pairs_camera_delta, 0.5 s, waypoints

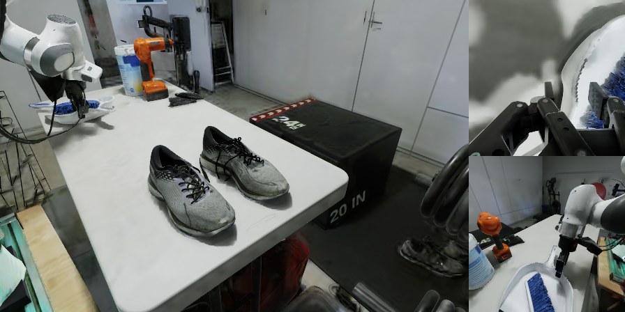R -568 -160 1017, -26 65 72, -66 -66 36, 42. Camera 436, -3 -85 -53

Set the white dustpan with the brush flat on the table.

position x=-2 y=+7 z=+13 rotation rx=+0.4 ry=+1.4 rz=-0.5 grip=+1
